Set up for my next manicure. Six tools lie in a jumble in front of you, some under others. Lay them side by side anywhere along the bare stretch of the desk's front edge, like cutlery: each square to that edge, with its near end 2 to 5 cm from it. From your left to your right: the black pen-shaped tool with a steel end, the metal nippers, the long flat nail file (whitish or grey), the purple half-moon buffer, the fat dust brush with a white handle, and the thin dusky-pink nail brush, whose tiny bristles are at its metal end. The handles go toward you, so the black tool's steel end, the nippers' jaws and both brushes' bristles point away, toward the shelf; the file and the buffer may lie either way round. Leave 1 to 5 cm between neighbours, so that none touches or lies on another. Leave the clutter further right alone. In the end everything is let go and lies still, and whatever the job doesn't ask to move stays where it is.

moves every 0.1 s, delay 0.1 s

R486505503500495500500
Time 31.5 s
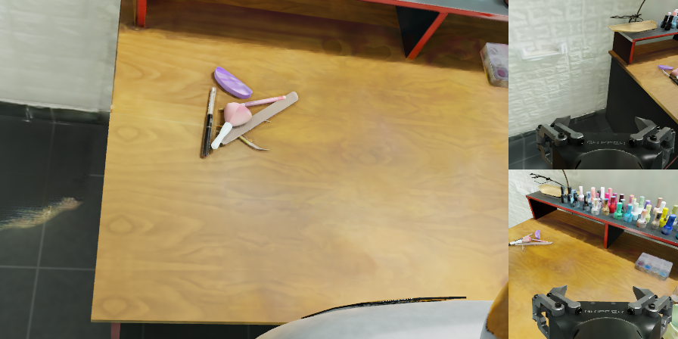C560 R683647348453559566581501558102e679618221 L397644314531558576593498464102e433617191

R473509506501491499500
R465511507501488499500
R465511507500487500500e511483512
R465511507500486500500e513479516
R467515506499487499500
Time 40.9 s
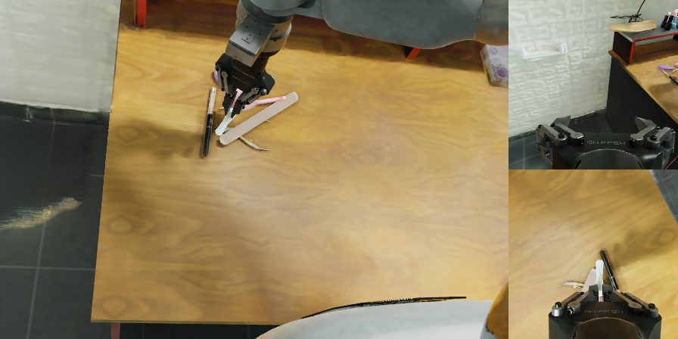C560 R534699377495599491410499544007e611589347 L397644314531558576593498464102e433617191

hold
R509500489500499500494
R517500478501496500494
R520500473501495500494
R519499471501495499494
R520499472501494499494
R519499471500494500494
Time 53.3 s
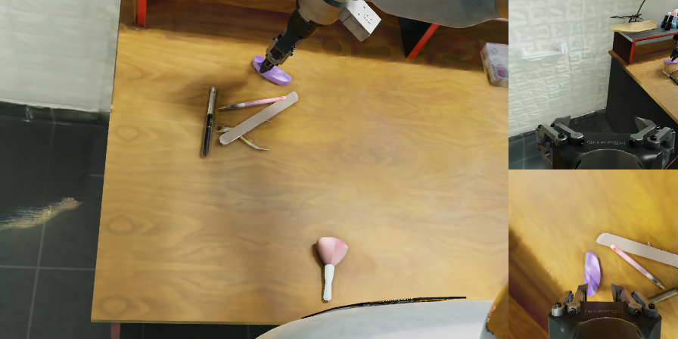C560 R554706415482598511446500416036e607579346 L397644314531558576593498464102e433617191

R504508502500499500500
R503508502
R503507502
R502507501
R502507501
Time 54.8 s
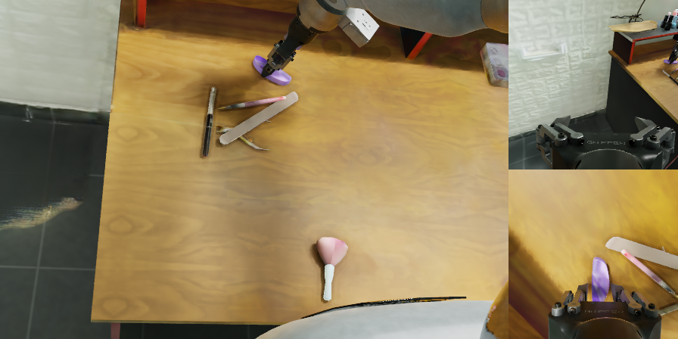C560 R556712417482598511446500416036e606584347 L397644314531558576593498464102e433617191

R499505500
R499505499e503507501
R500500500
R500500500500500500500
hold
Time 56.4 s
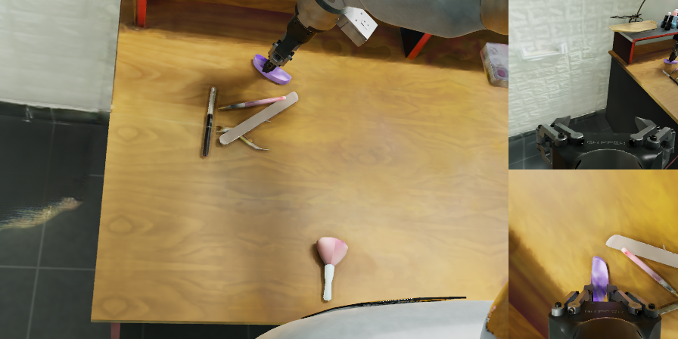C560 R555712417482598511447500415020e607584347 L397644314531558576593498464102e433617191

R500472501
R500464501
R499476502
R499491501
hold
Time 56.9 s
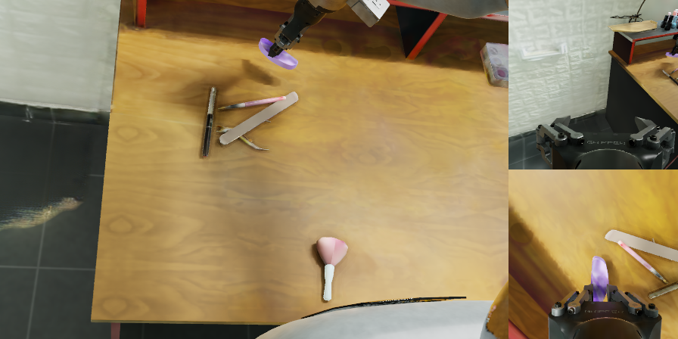C560 R555701418482598511447500415020e609577346 L397644314531558576593498464102e433617191

hold
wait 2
R502500485499504500490
R503500472499508500490
R502499464500509500490
R501499463500508500490
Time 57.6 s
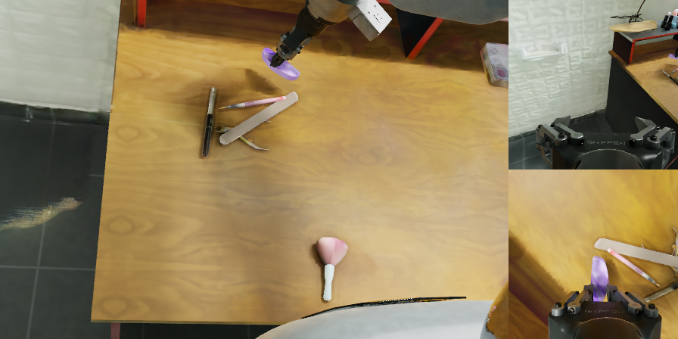C560 R557701409484598513438500422020e614573344 L397644314531558576593498464102e433617191

R501499462499507500490e510481493
R501499463500508501490e507480493
R505499465500508499490
R505500463499508499490
R503499465500508500490
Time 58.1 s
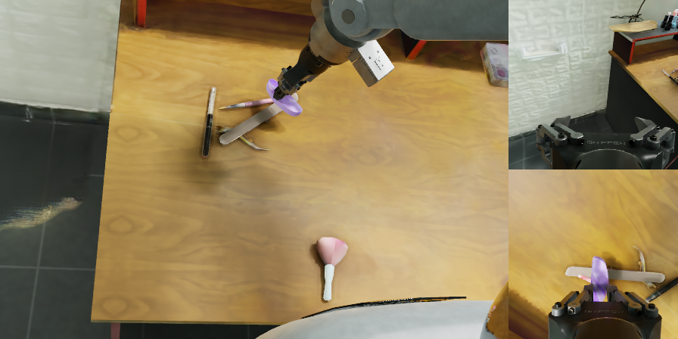C560 R558701391486598515426500433020e620565341 L397644314531558576593498464102e433617191

R503499464500508500490
R503499464500509500490
R502499465500509500490
R503499464500508500490
R503499464500508500490e515503497
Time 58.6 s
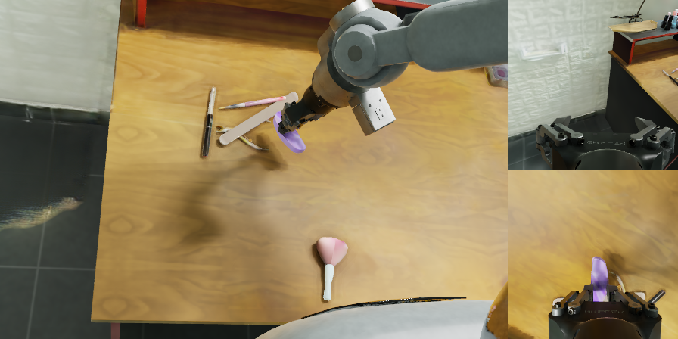C560 R560701375489598517416500446020e624562339 L397644314531558576593498464102e433617191

R503499464500508500490e516505498
R501500463499508501490
R502501462499508501490
R503500464500509500490
R503500464500509500490
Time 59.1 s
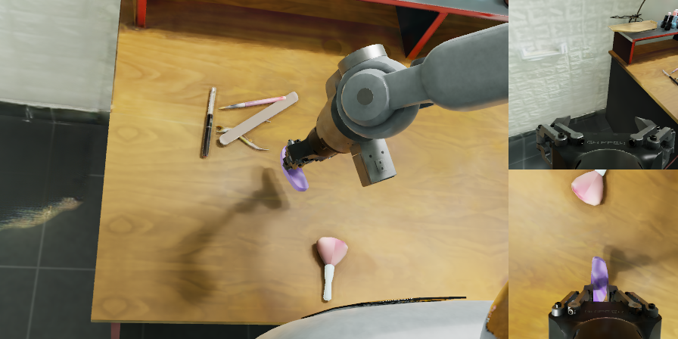C560 R562701356492598519407500462020e629563338 L397644314531558576593498464102e433617191

R502500464500508500490
R503500463499508500490
R503500462499508500490e503510503
R503501463499508500490e501512504
R503501462499509500490
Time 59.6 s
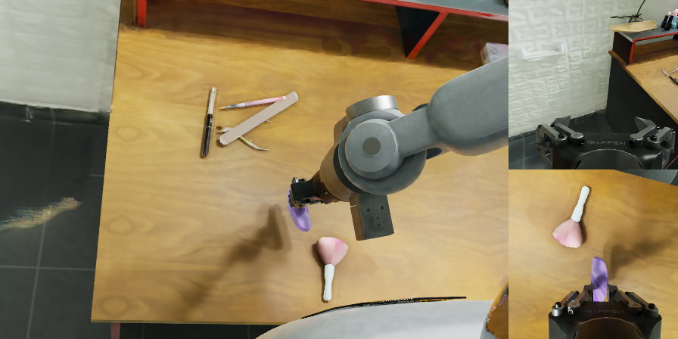C560 R564701340495598521403499477020e629565339 L397644314531558576593498464102e433617191

R503502463500509500490
R503504462499508500490
R502504476499504499490
R501507481499503500490
R501509482500505500490e499524507
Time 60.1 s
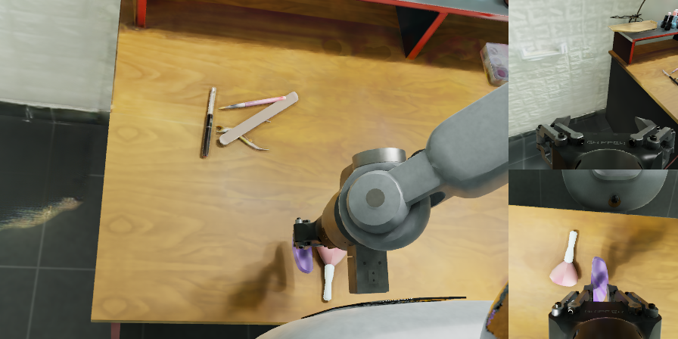C560 R565703325497598522400499492020e627572342 L397644314531558576593498464102e433617191

R503510478499505499490e499528507
R500507486499503500490
R499508494
R499510497
R500511497e504518502
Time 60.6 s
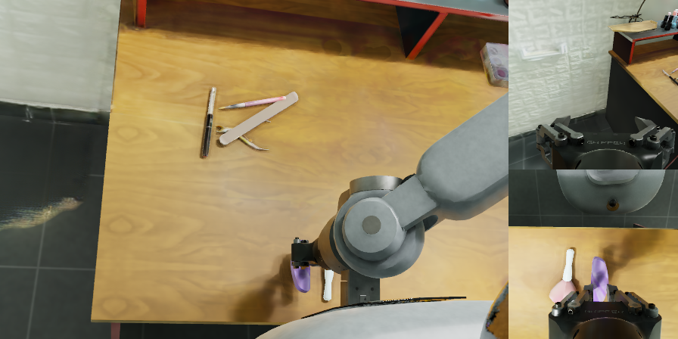C560 R565707319499598521400500497020e626580344 L397644314531558576593498464102e433617191

R500509498e508519501
R501507498
R500506499
R500506500
R500507499e505513500
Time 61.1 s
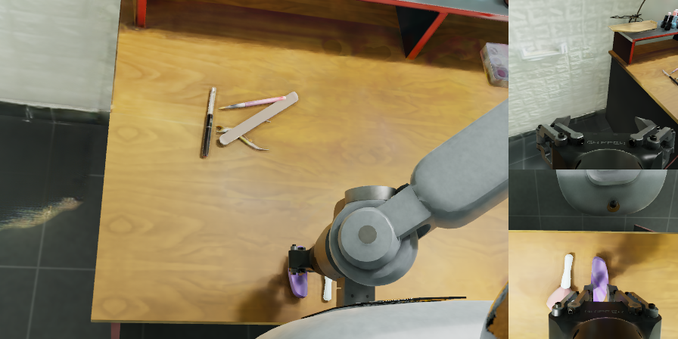C560 R566710318499598521400500496020e627586344 L397644314531558576593498464102e433617191

R500506499e506514500
R501503498
hold
hold
hold
R500500501500500500514
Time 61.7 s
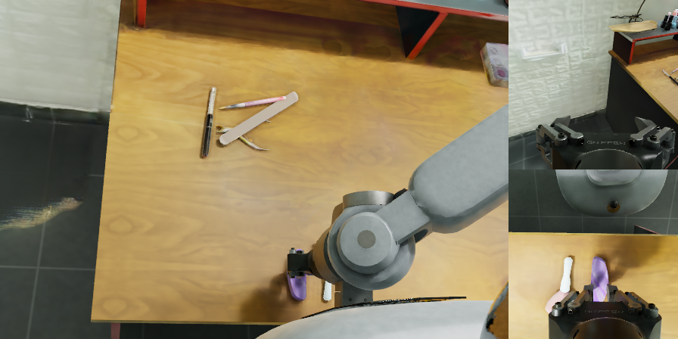C560 R566712318499598521400500496020e628589344 L397644314531558576593498464102e433617191

R500500501500500500514
R500500501500500500510
R499500500
hold
hold
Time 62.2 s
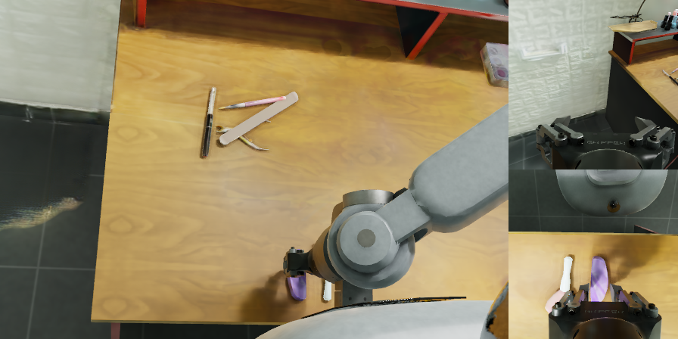C560 R566712318499598521400500496032e629587344 L397644314531558576593498464102e433617191

hold
R500486501
R499472503
R495472514500491501488
R494480523499483501488
R494488530499482500491e518480490
R494493533499483500500e513485492
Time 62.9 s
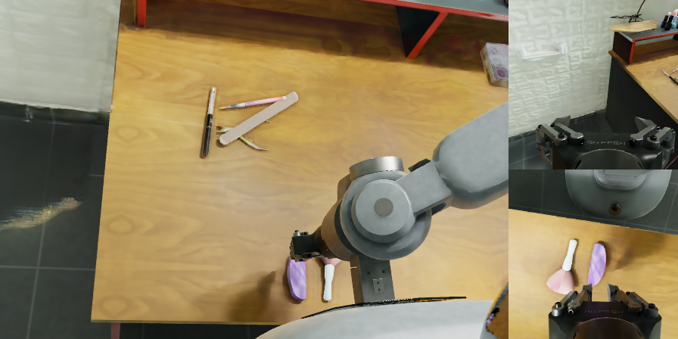C560 R564702324496598517403500476021e634579341 L397644314531558576593498464102e433617191

R493497533499483500500
R494498535500483499500
R494499534499483499500
R494499534499482499500
R494499534499482499500
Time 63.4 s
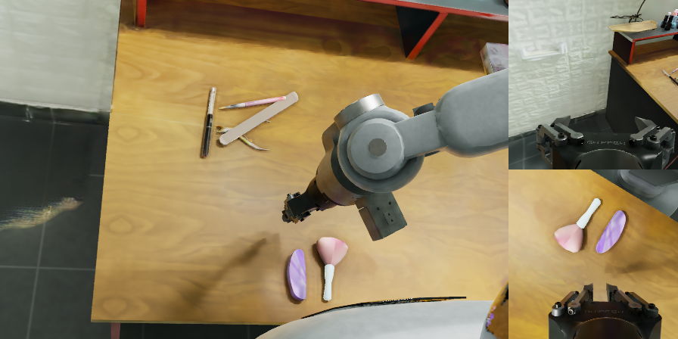C560 R560701340491599511417499444021e636573339 L397644314531558576593498464102e433617191

R494499532499483499500
R494499533500483499500
R494499532499482498500
R493499532499482498500
R492499533499482499500e477488504
